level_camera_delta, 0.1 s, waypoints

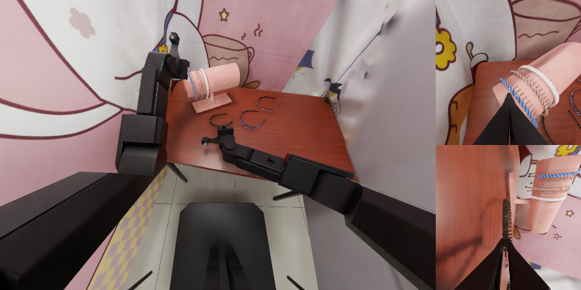R 24 474 373, -12 30 95, -4 -95 30, 8. L -151 309 560, 19 59 78, 97 1 -24, 0. Base. Camera 523, 0 87 50, 100 0 0

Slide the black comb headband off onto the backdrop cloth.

R500501500500500500492 L499504498498500500500 B499500500
